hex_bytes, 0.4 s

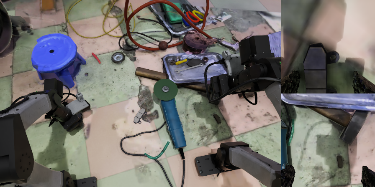R 284 564 321, -7 93 35, 98 1 17, 79. L -290 758 265, 9 99 7, 68 -1 -73, 65. Camera 772, 0 88 47, 100 1 0

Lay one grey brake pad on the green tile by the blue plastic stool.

8008008008008008002717ED7F68637D17DE7E950D
